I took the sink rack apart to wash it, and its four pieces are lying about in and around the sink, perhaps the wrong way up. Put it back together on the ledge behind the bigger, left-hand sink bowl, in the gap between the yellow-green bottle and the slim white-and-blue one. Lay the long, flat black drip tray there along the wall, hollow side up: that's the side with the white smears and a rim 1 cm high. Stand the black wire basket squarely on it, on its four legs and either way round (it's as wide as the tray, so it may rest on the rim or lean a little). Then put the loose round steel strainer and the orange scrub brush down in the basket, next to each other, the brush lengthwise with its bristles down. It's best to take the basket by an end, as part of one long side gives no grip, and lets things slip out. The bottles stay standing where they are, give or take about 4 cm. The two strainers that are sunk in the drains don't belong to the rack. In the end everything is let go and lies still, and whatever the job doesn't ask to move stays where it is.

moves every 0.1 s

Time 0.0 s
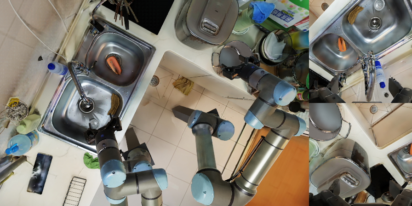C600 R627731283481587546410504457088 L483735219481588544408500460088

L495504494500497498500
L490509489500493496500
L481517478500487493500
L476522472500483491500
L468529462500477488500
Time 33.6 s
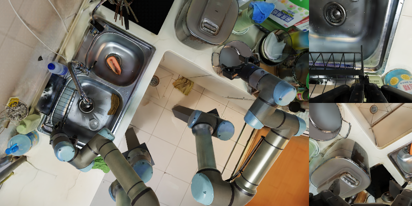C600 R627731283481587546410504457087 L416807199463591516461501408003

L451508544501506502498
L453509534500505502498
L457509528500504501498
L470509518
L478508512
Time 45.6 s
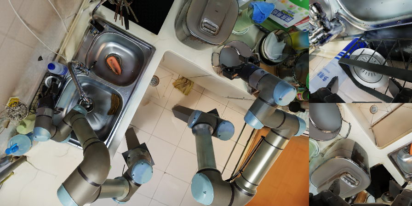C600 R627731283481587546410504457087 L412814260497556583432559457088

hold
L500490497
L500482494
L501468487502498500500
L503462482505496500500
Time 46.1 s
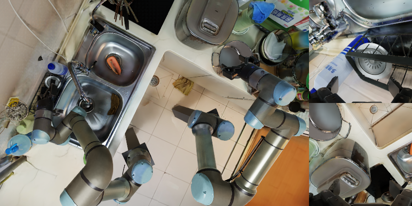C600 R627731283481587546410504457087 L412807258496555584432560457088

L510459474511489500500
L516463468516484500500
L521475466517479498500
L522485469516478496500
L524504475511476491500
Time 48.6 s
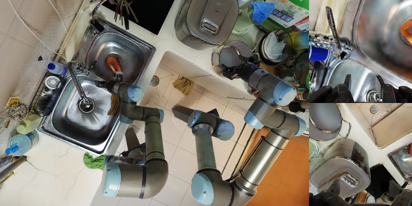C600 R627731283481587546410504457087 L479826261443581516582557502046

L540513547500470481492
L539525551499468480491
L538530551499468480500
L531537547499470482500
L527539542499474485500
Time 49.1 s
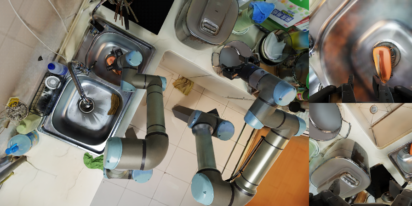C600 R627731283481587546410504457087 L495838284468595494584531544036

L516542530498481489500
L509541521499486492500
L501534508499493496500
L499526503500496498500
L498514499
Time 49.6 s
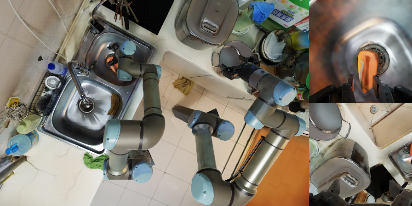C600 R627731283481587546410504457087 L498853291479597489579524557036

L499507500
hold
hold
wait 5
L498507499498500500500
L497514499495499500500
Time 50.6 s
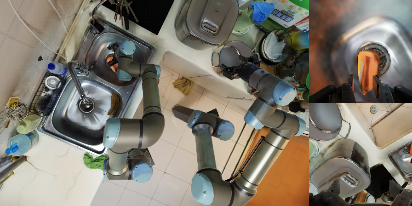C600 R627731283481587546410504457087 L498855291479597487578525557036

L495522498495499499500
L495525497496499499500
L494527496
L494527496498499500500
L495522497
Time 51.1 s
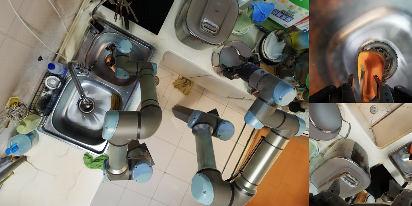C600 R627731283481587546410504457087 L495866289480596481578527557036

L496517496
L499508499
L499504498
L499500500500501500464
L499500502500501500464
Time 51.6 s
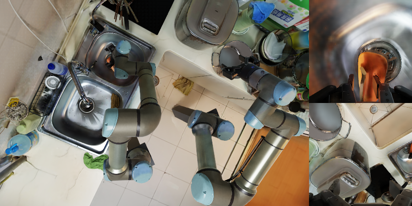C600 R627731283481587546410504457087 L495869289480596481578527557029

L499500502500500500464
L499500501500500500478
L499500499500500500488
L500500500500500500488
L501494501500500500488
L503487502
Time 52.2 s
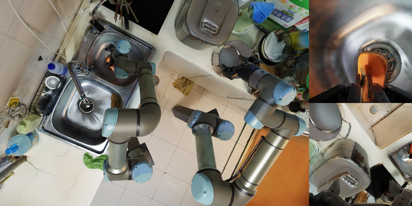C600 R627731283481587546410504457087 L494869289480596481578527557013

L504479504
L506474506
L505478505
L504483504
L502491503
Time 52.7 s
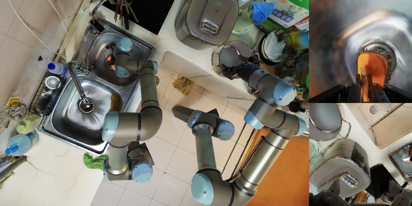C600 R627731283481587546410504457087 L496861290480596481578527557013

L502495502
L501498501
L501498501
L501498501
L501498501
L501498501
L501498501
L501498501
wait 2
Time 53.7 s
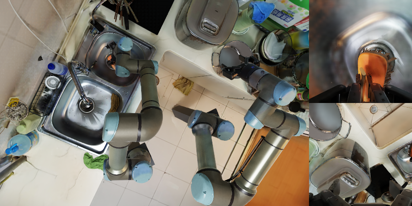C600 R627731283481587546410504457087 L496860291480596481578527557012

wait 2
L501490499
L502481498
L503464494
L504455491501501500490
L504442485502503501490
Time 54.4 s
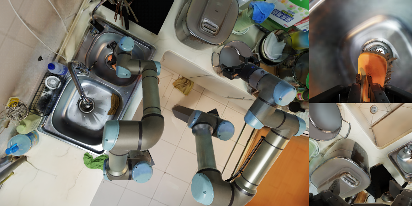C600 R627731283481587546410504457087 L498846289480596482578526557012

L504436480503505501490
L501434471503507502490
L499436466504508503490
L495444456503509504490
L492448450503510505490
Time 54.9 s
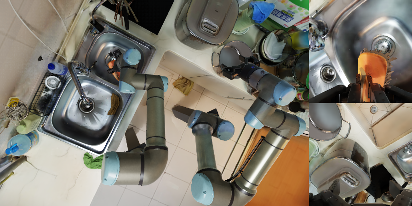C600 R627731283481587546410504457087 L498817274474596490583527549012

L488459442503511506490
L486466438503512507490
L484477434503513508490
L482482432502513509490
L477489432502513510490
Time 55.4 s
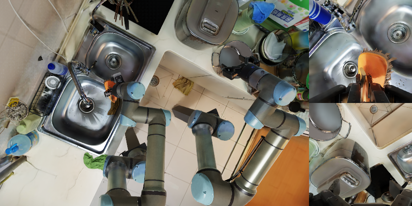C600 R627731283481587546410504457087 L491804244462592500587536533012

L473492434501514510490
L464494439500515509490
L458494444499515509490
L449490456498515509490
L445488465497515509490
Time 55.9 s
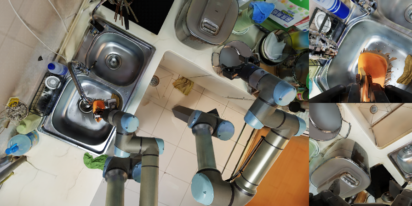C600 R627731283481587546410504457087 L473800219450586510586549512012

L442480480496515508490
L443475488496515508490
L442468503495515508490
L440466511495515508490
L437473520495513505490
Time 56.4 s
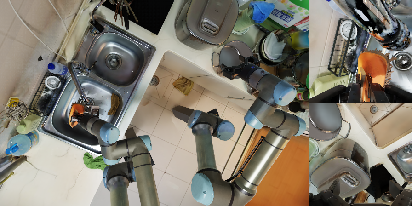C600 R627731283481587546410504457087 L446786218443580518580559488012

L437482522496511503490
L435496525496508501490
L434505526497506500490
L441513523498504498490
L449515521499503498490
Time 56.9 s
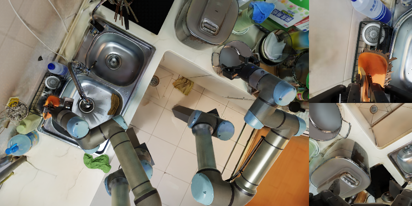C600 R627731283481587546410504457087 L417786229445581521577559477012

L460514517
L464514516499501498490
L474511513
L479510511
L489507506
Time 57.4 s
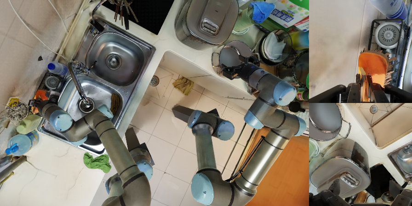C600 R627731283481587546410504457087 L404790235447582521578557475012

L495504502
L499502500
hold
hold
L500502499
L500502499
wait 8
L499506499502500499490
L499512499504500498490
L498518498505500497490
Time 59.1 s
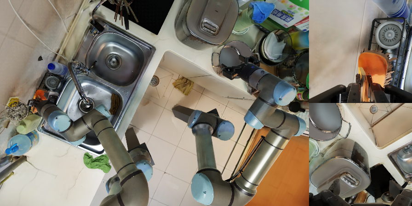C600 R627731283481587546410504457087 L403793235448582523579557477012

L499519498505500497490
L498520497505499497490
L498521497506499497490
L498518497505499498490
L499515498504500498490
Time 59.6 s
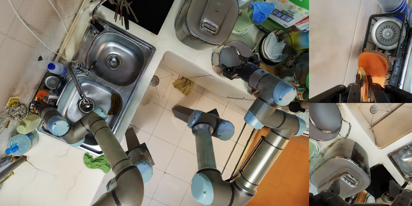C600 R627731283481587546410504457087 L402802234451582530582555482012

L500507499
L500503500
L501498500500500500524
L501497500500500500524
L501497500500500500524
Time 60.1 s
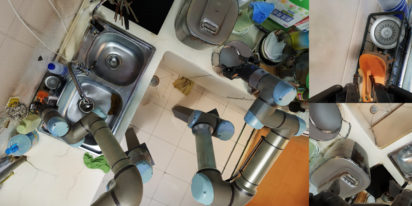C600 R627731283481587546410504457087 L402804233452582530582554483027

L501498501501500500516
L501498501
L501498501
hold
hold
hold
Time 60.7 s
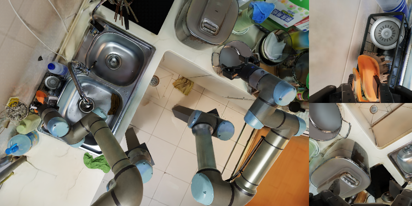C600 R627731283481587546410504457087 L402803233452582531582554483036

hold
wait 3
L504494497
L508488494
L512480491
L514478490
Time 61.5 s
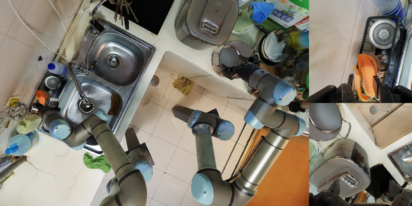C600 R627731283481587546410504457087 L406798231452582531582554483036

L517485487
L519495484
L518500482500500500518
L516498482500500500518
L515492483500500500534
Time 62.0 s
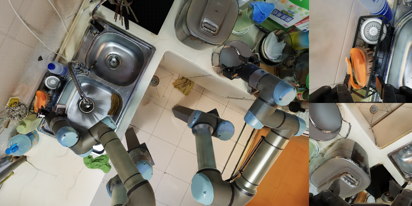C600 R627731283481587546410504457087 L414795224452582531582554483051

L516487483500500500522
L515480484500500500532
L515477484500500500523
L513480486500500500518
L511485488500500501507
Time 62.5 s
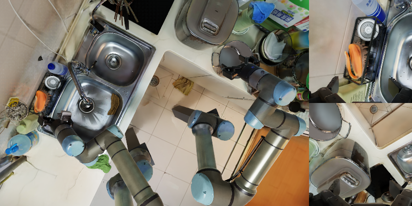C600 R627731283481587546410504457087 L421787217452582531582554483087

L505493494
L502497498
hold
hold
hold
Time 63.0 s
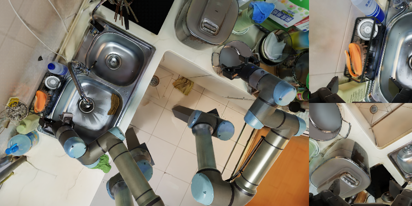C600 R627731283481587546410504457087 L422786216452582531582555483087

hold
hold
hold
hold
hold
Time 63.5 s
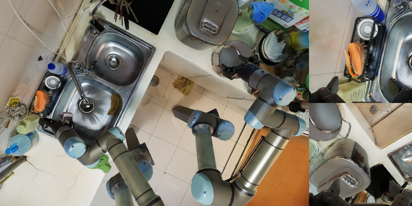C600 R627731283481587546410504457087 L422786216452582531582555483087

hold
hold
hold
hold
hold
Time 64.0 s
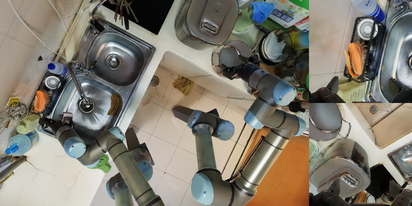C600 R627731283481587546410504457087 L422786216452582531582555483087

done
